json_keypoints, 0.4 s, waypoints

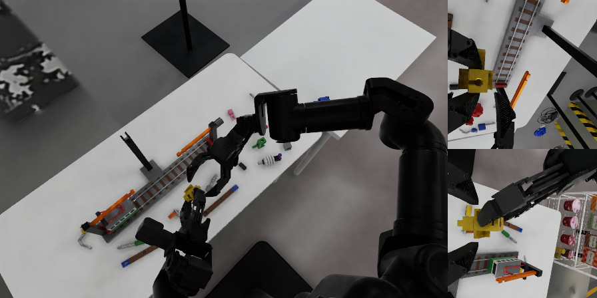R 449 -84 254, 1 79 -62, 99 9 12, 55. L 442 -57 252, 63 -48 -61, -1 -79 61, 28. Camera 242 6 1053, 28 -27 -92, -69 -72 0
{"right": {"points": [448.5, -178.0, 328.0, 412.0, -86.8, 249.5, 486.5, -80.3, 258.4]}, "left": {"points": [365.6, 1.1, 324.6, 441.3, -75.4, 266.3, 442.0, -37.7, 237.2]}}

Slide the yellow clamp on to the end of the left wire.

{"right": {"points": [448.7, -198.6, 345.0, 412.3, -107.5, 266.2, 487.4, -101.1, 275.4]}, "left": {"points": [365.5, 1.0, 324.5, 441.5, -64.4, 257.9, 441.7, -48.6, 245.6]}}
